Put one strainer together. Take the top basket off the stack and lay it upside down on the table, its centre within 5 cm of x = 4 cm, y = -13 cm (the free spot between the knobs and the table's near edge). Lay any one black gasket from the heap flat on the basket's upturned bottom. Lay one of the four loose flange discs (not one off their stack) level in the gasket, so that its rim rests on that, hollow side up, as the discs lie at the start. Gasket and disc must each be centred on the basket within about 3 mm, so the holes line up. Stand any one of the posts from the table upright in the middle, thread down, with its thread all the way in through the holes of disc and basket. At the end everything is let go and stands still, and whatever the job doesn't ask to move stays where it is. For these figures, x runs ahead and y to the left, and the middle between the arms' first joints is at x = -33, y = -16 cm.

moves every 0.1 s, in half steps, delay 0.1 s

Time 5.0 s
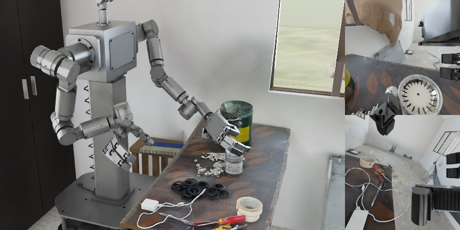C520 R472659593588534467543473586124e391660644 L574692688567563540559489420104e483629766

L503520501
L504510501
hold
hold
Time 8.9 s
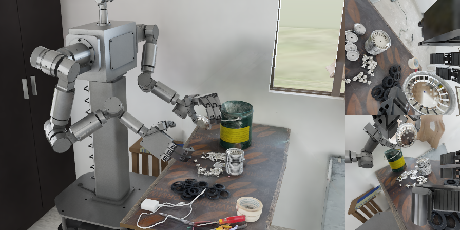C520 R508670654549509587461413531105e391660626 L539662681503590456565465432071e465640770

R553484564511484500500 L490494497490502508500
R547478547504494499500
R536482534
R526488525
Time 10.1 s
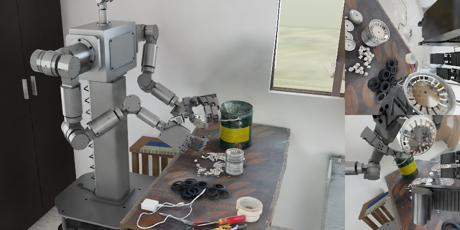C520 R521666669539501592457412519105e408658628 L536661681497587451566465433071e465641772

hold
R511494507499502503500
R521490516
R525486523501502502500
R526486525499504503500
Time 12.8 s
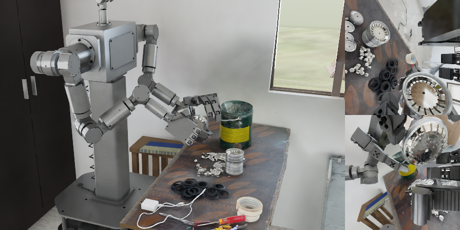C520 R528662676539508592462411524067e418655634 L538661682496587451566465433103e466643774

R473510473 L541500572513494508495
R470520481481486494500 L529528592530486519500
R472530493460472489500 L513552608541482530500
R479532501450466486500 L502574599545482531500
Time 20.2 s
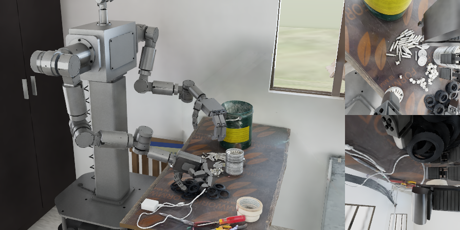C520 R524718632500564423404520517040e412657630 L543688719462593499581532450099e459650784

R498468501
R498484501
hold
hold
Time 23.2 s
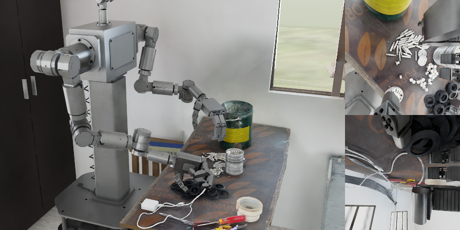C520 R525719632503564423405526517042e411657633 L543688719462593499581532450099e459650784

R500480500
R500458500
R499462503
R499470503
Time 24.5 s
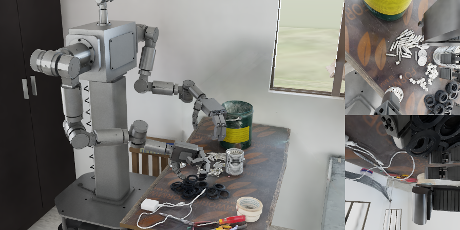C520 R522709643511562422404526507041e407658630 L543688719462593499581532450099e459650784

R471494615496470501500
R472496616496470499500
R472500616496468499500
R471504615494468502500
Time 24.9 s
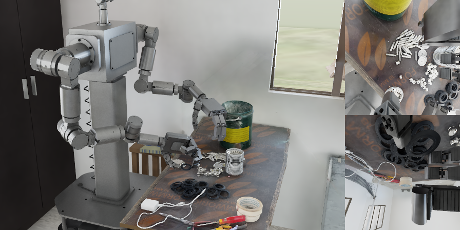C520 R517707668529560425405526483041e405659631 L543688719462593499581532450099e459650784

R472508616494468502500
R472510612496470501500
R473510609496470499500
R482518585497478499500e497498546
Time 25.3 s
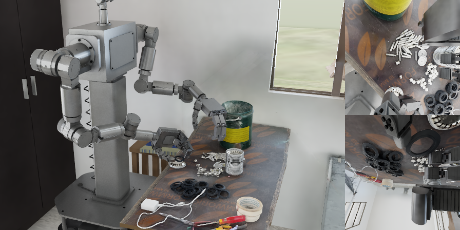C520 R509710694546558432411523460041e408658635 L543688719462593499581532450099e459650784

R489528564498484501500e486498556
R496530537501492502500
R500528519
R500514506
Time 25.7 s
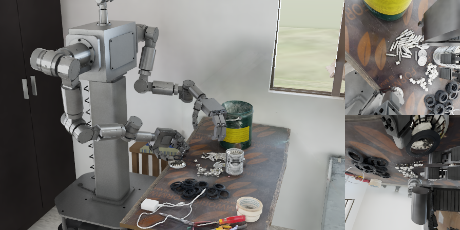C520 R508715705553556436416523451041e407658644 L543688719462593499581532450099e459650784

R499502504
hold
hold
hold
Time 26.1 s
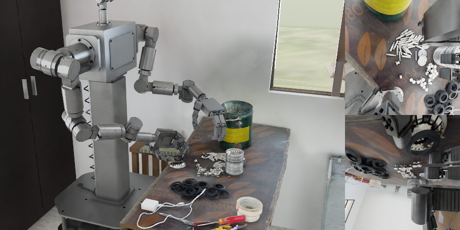C520 R509716706553556436416523451041e406657648 L543688719462593499581532450099e459650784

hold
R500504500
R499508503
R499510503
R499510503
R499506503
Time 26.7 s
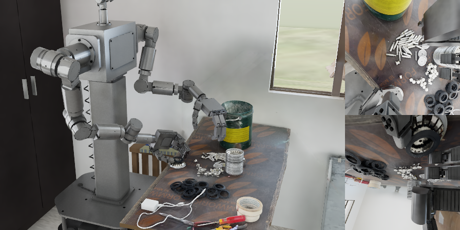C520 R508718706553556437416523451041e404657651 L543688719462593499581532450099e459650784

hold
hold
hold
hold
R501498502500500500516
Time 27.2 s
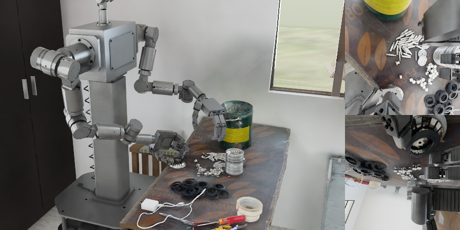C520 R508719706553556437416523451041e404656653 L543688719462593499581532450099e459650784

R503498501500500500516
R502496499500500500515
R500492500500500500511
R500486500498500501513
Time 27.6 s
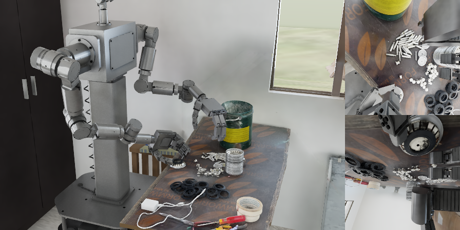C520 R507719707553557437416523450059e404657651 L543688719462593499581532450099e459650784

R500478500498500501510
R499468498
R499460496502500499500e516504460
R494464477527506510509e495508444
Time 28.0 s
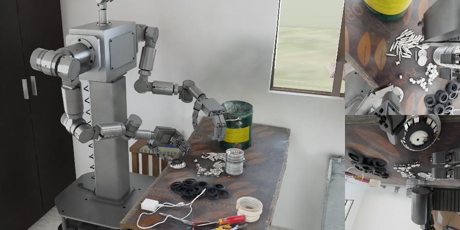C520 R507713707553557437416523450069e407658643 L543688719462593499581532450099e459650784

R490470459552512520509
R488476449558512520505
R487482445561512521500
R487484447561512523500
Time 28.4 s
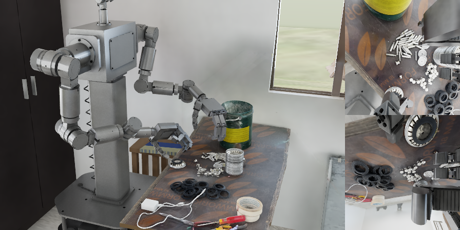C520 R506706698539583459409527467077e404659629 L543688719462593499581532450099e459650784

R488484449561512523500
R489488453561512521500
R490490455561512521500
R491492458561512523500
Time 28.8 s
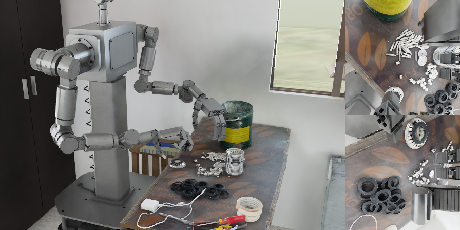C520 R504702687522598501403522489077e398659620 L543688719462593499581532450099e459650784

R492496460563512522500
R495500463563512522500e483502512
R496502465561514523500e488504526
R496504470558512520500
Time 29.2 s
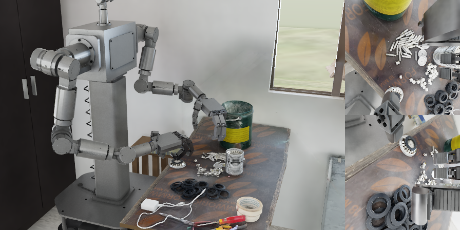C520 R503701678507588548400505505078e394658618 L543688719462593499581532450099e459650784

R497504474558512520500
R500504477548510517500
R501502480541508515500e508502529
R502500487529506511500e502502535
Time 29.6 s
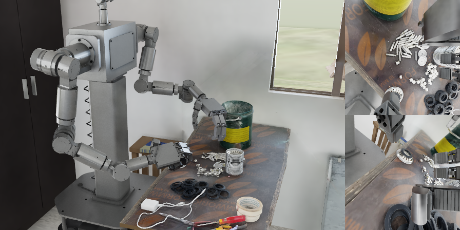C520 R501704674501565576401488512078e395658621 L543688719462593499581532450099e459650784

R500502494517504505500
R499500496508502504500
hold
hold
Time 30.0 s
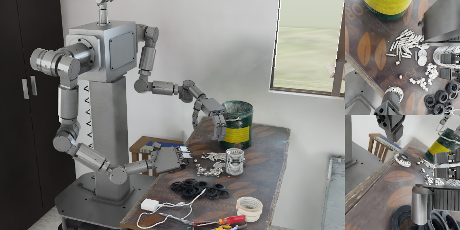C520 R501703671501553585403481513078e395659625 L543688719462593499581532450099e459650784

hold
hold
L494512496493496509500
L488522491487492517500
L481552488475488532500
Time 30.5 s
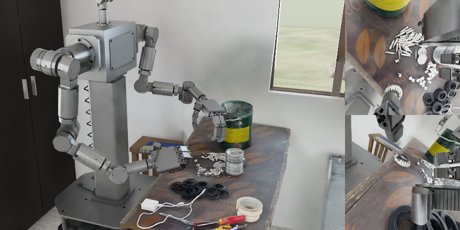C520 R501703671501552585403481513078e395659625 L542689718459591495580534450099e459650784

L474580482465484544500
L481582488474488535500
L488576491484492521500
L496554495491496512500
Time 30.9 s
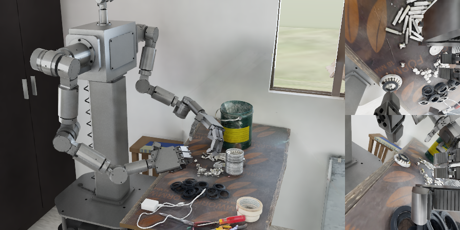C520 R501703671501552585403481513078e395659625 L537705715438574474574544450099e462650784

L500532500
L503516501
hold
hold
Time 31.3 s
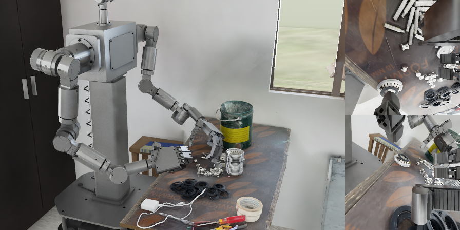C520 R501703671501552585403481513078e395659625 L536712715436571471573545449099e465650785

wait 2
L500508494
L500518487
L499518492
L497516499
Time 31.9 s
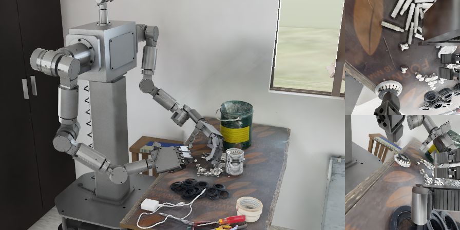C520 R501703671501552585403481513078e395659625 L536714713436572471573545449099e466650784

L492510501
L491506503
L487506505
L484506504
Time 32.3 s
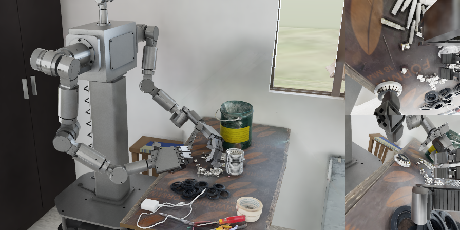C520 R501703671501552585403481513078e395659625 L535715713437571470574544449099e466650784

L485504505
L485504505
L482504504
L483504506
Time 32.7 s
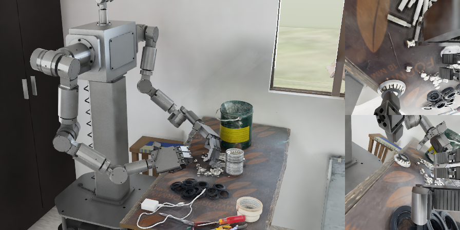C520 R501703671501552585403481513078e395659625 L533716714437571470574544449100e464650784

L492498503
L502492499
L504486499
L502480499
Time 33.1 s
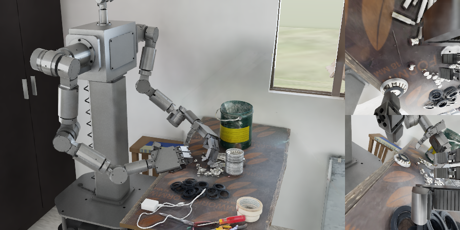C520 R501703671501552585403481513078e395659625 L531715715436571471574545449100e461650785

L504478499
L508478497
L513490495
L515504495
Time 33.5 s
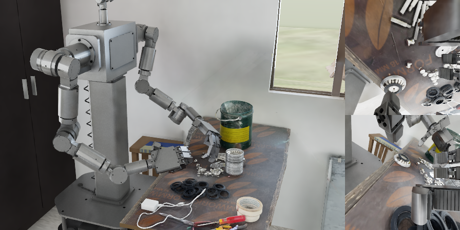C520 R501703671501552585403481513078e395659625 L533711715436571471574545450099e461650784

L509502497
hold
hold
hold
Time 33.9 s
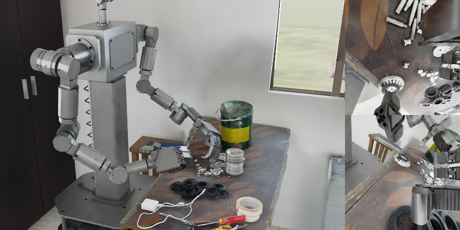C520 R501703671501552585403481513078e395659625 L534711714436571471573545449099e463650784

L504512501499502498500
L509524501
L507522502
L502518499
L489512506
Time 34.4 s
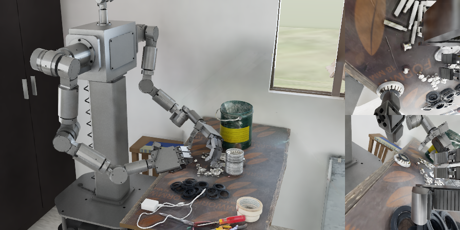C520 R501703671501552585403481513078e395659625 L535715714437572471574544449099e465650785

L476506515
L468508522
L465508527
L469506532
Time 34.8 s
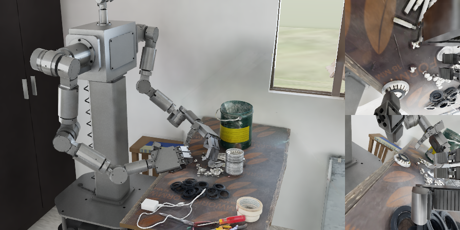C520 R501703671501552585403481513078e395659625 L531716717437572470574543448100e461651786

L473504537
L480504533
L483504525
L490504514
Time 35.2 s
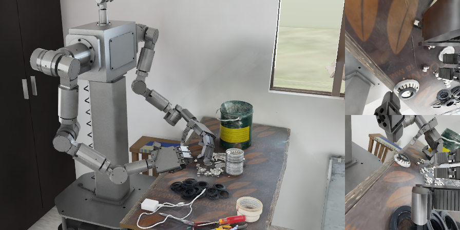C520 R501703671501552585403481513078e395659625 L526716724437572470574543448100e456653789

L495504504
hold
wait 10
L486502509
L472502516
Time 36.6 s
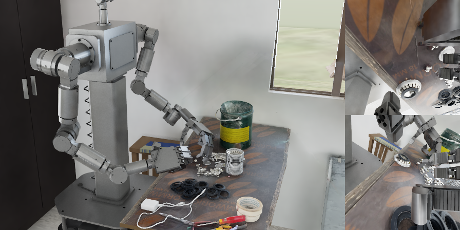C520 R501703671501552585403481513078e395659625 L525716725437572470574543448100e454653790

L468504522
L470504523
L475504524
L479502525
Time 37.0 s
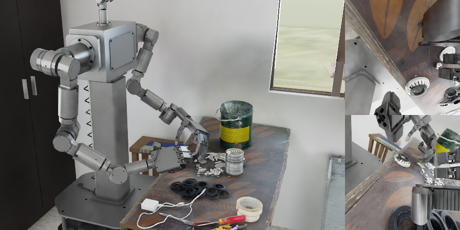C520 R501703671501552585403481513078e395659625 L519716729437572470574543448100e448653792

L481502524
L482504521
L481504519
L480502520
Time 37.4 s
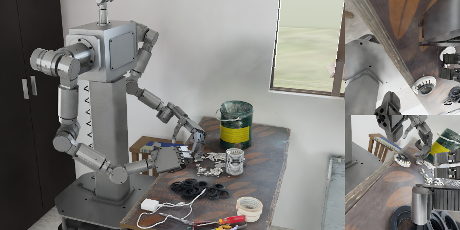C520 R501703671501552585403481513078e395659625 L515716734437572470574543448100e444654794

L476502523
L477504525
L472504529
L466502536
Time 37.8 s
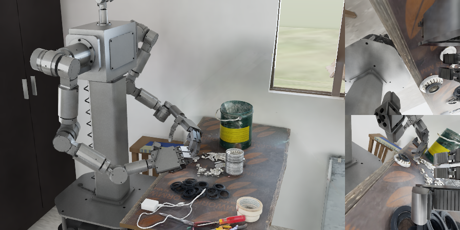C520 R501703671501552585403481513078e395659625 L510716739437572470574543448100e439654797

L462502537
L462504537
L468502530
L473502527
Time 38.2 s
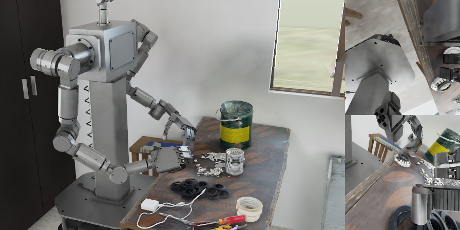C520 R501703671501552585403481513078e395659625 L503716746437572470574543448100e433653800

L486502514
L495502504
hold
hold
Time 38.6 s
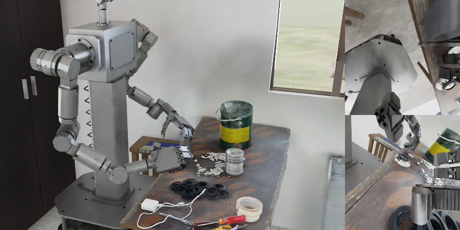C520 R501703671501552585403481513078e395659625 L500716749437572471574544448100e430653802

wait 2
L503494497
L506488494
L506476494
L508466493
L522476479
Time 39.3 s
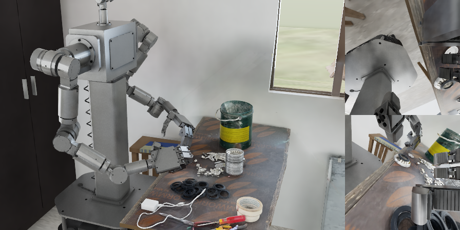C520 R501703671501552585403481513078e395659625 L501713749437572471573545449099e431652801

L537486468501500502500
L529498475
L516512486
L506510494
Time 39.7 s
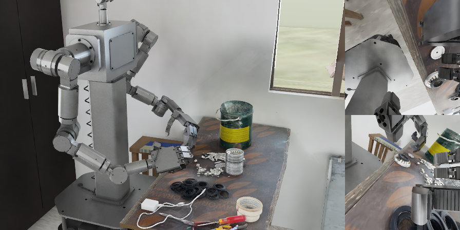C520 R501703671501552585403481513078e395659625 L506711744436571472573545449099e434653799

hold
hold
hold
L501506497
L501516497
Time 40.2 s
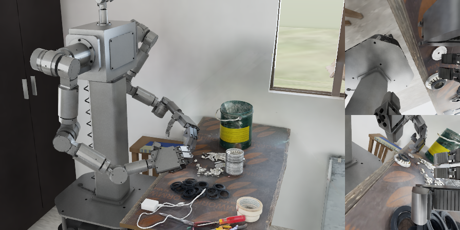C520 R501703671501552585403481513078e395659625 L506713743436571472573546449099e435653798

L501520497
L501520497497500499500
L492512507
L481506519
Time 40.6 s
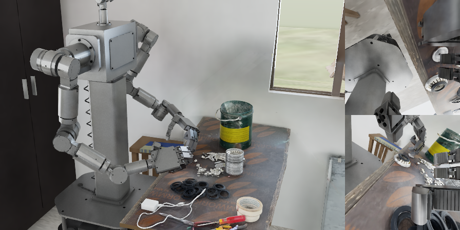C520 R501703671501552585403481513078e395659625 L507716742436571470573544448099e436653798

L475504526
L474502528
L474502528
L472502529
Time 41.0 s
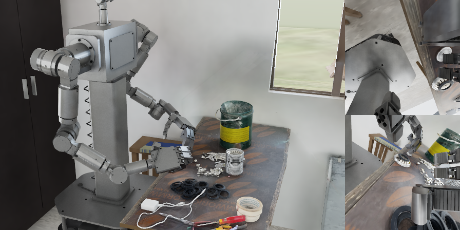C520 R501703671501552585403481513078e395659625 L502716747436571470573544448100e433653801

L475502526
L478502523
L488502513
L497502503
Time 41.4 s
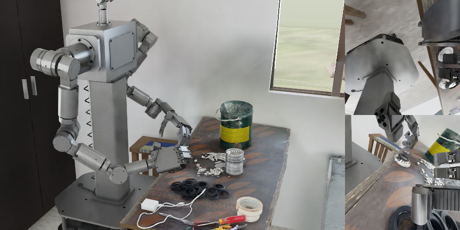C520 R501703671501552585403481513078e395659625 L497716752436571470573544448100e429652803

hold
hold
L494502508
L490502514
L490502514
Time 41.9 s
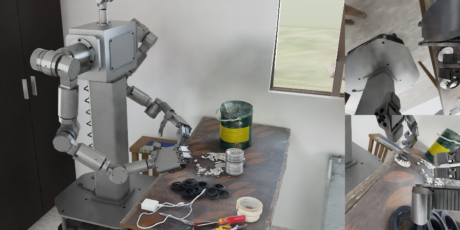C520 R501703671501552585403481513078e395659625 L496716753436571470573544448100e428652804

L490502514
L499496504
L510490492
L510480492
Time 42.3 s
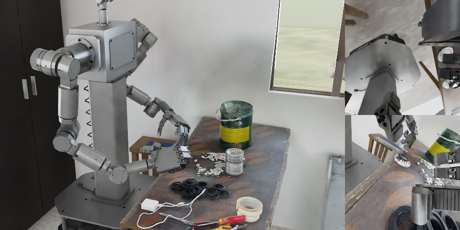C520 R501703671501552585403481513078e395659625 L495716755436571470573544448100e427652805

L505472496
L500468500
L496464501
L500486500504500488460
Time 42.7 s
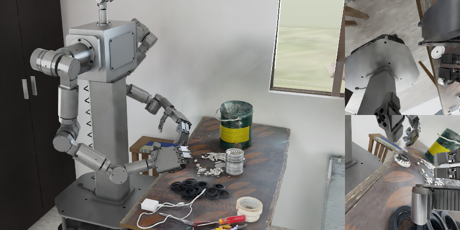C520 R501703671501552585403481513078e395659625 L496710755436571471573544448099e425651804

L506510498508500476460
L513522493511502460484
L517528489516502443482
L517530488516502439506
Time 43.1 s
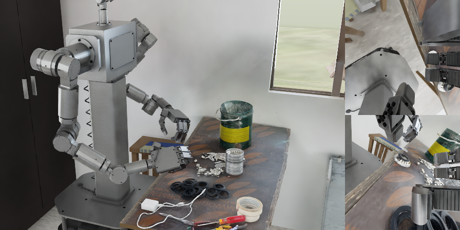C520 R501703671501552585403481513078e395659625 L499712754458588479582527450036e422649802

L517530488516504439500
L517526488518504436500
L519522487517502434500
L520512484516502437500
